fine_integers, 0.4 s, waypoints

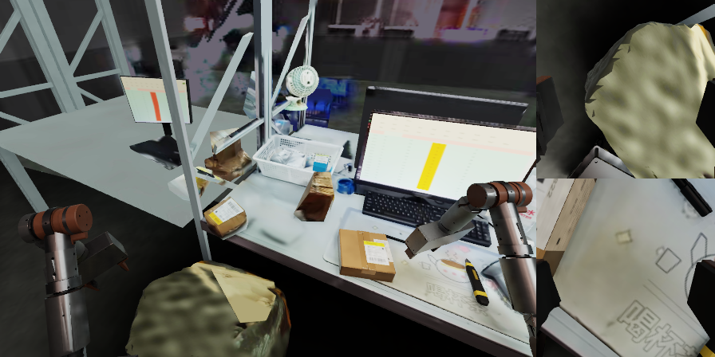R 672 -460 110, 30 -1 -95, 26 -96 9, 72. L 587 443 108, 31 -1 -95, 61 -76 21, 72. Base. Camera 146 1 721, 83 0 -55, 0 -100 -1
67157,-45970,10952,30276,4301,4589,7178,58709,44305,10850,28088,10240,4417,7200,0,0,0

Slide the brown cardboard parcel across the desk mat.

74014,-42789,10656,31260,-1102,3299,7179,58706,44311,10849,28087,10237,4407,7200,-6,-1,1
